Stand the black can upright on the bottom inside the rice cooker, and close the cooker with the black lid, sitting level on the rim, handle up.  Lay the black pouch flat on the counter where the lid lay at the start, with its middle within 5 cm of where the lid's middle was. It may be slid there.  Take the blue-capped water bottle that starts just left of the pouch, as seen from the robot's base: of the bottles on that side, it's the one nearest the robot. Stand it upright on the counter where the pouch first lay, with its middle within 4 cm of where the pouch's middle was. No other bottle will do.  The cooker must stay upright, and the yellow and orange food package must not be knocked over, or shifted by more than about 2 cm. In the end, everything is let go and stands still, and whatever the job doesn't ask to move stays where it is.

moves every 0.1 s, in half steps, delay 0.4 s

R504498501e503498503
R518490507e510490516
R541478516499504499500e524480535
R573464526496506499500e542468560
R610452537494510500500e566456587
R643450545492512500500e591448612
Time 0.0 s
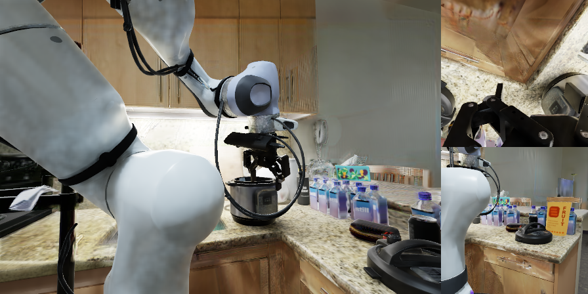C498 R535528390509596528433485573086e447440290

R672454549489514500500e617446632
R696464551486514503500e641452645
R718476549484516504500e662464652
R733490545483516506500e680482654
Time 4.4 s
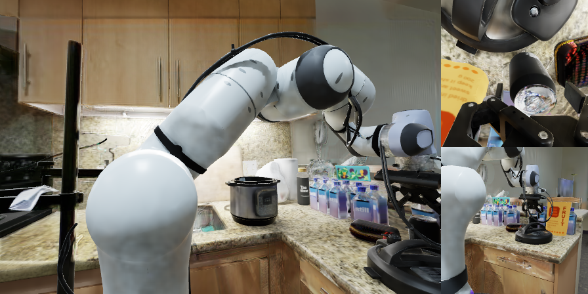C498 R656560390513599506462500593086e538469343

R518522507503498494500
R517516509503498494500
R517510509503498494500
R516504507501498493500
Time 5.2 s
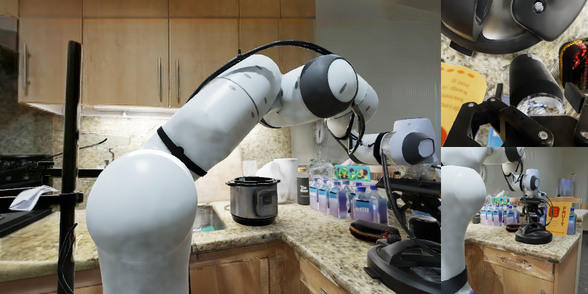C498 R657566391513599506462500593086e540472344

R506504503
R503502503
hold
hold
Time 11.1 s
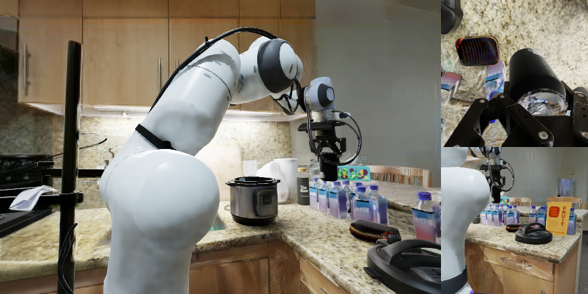C498 R612513447514599510445499584068e516455356

R279476567499478499490e412458488
R290478553499480499490e419462484
R337482532500486497490e434466481
R408488504500492497490e458474480
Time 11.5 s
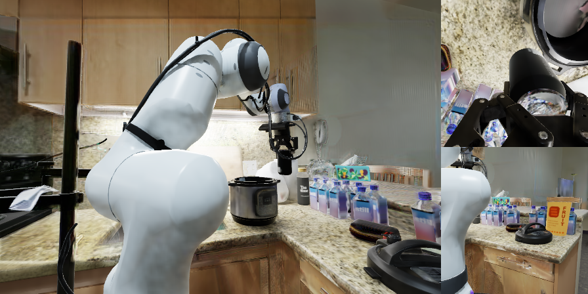C498 R575510471512599512434499575068e503451362

R470492484
R509496475
R517498477
R511498483
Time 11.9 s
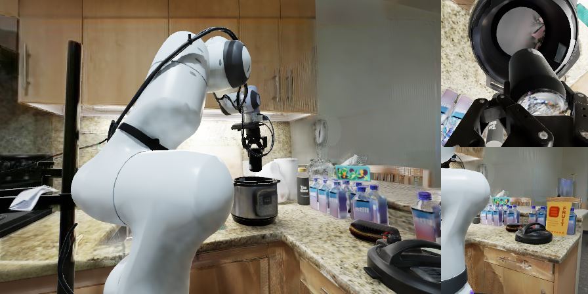C498 R544507483511599513426499568068e493447362

R504496487
R499494490
R496494493
R496496496
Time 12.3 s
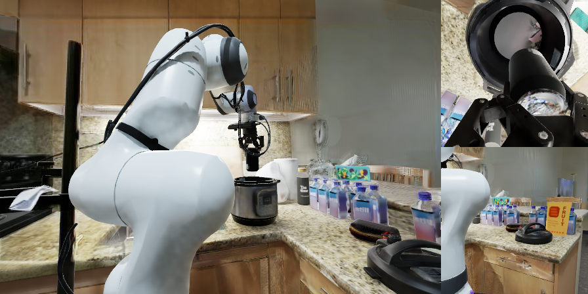C498 R542507482511599512426500568068e491446361

hold
hold
R501504504
R500502506
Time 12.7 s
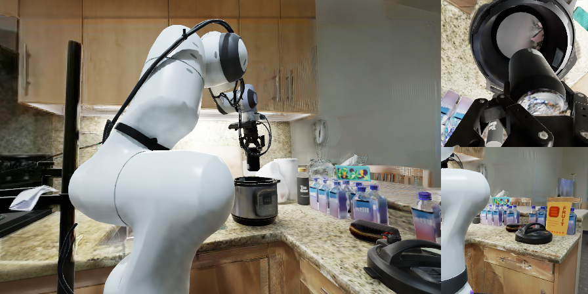C498 R543506480512598513427500568068e490445360

R500502506
R500500506
R500500506
R500500506
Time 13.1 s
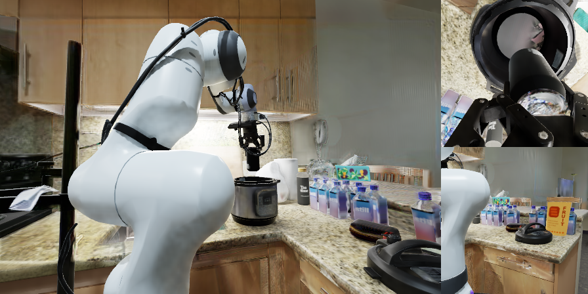C498 R542506480512598513426500567068e490444359

R500500506
R500530506
R499560504
R500578503
R500594500
R499600499
R499590496
R497592494
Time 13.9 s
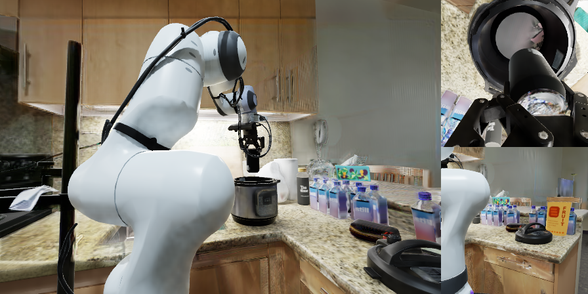C498 R542511480512598513426500567068e490445360

R497590494
R496584496
R496578496
R497566497
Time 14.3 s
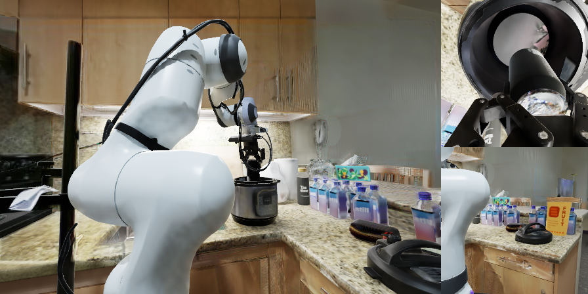C498 R543524481512598513426500567068e490446361

R497556497
R497546497
R497536497
R497530497
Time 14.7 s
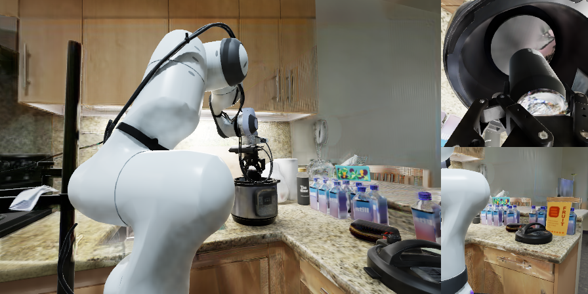C498 R543536480511598513425500567068e491447362

R497526497
R496520499
R496520499
R496522499
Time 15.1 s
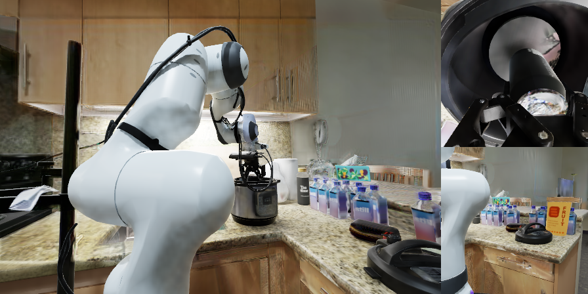C498 R543543480511598513425500566068e492448364

R496522499
R496518499
R496514499
R497508500
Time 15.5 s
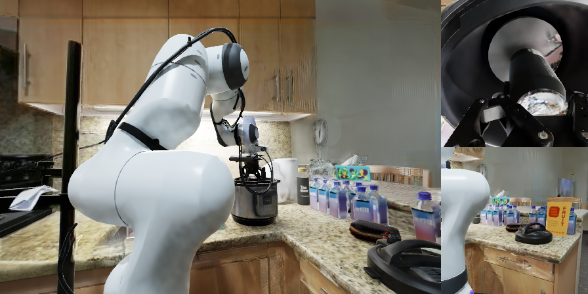C498 R543545480511598513425500566068e492448364

R497506500
R496504499
R496504499
R497504497
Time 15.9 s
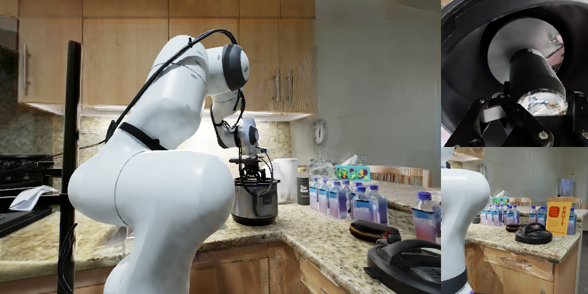C498 R543547480511598513425500566068e492449365

R499504499
hold
hold
hold
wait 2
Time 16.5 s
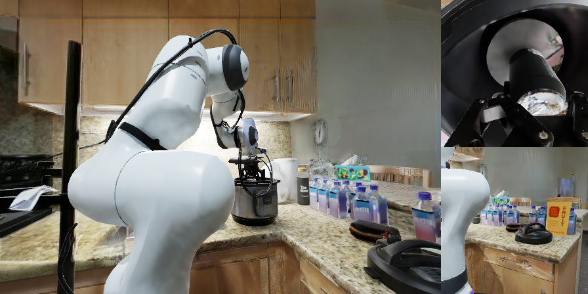C498 R542548480511599513426499567068e492449365

R501498499499500499514
R501498499499500499512
R500496500499500499512
R500496500500500500506
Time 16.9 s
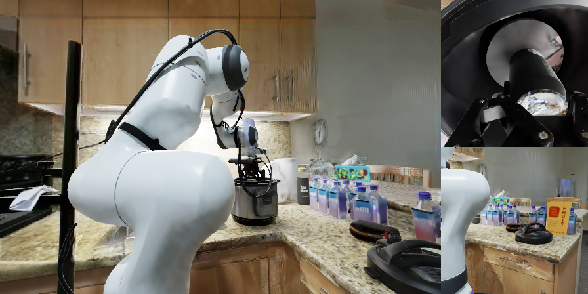C498 R542548480511599513426499567068e492449365

R499464499
R499430496
R500404492
R499390482494500503500
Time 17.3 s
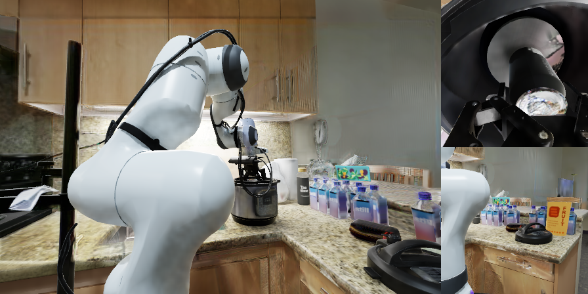C498 R542548480512598513426500567080e492449365

R509396466493500504500
R519408453493500504500
R516444459493498504500
R507474468493496504500
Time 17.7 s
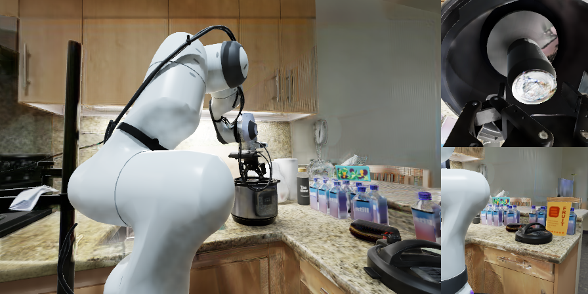C498 R543538482513598516426499568080e491447363

R499498479491494506500
R494508483491494506500
R494510486491494506500
R496510487493494504500
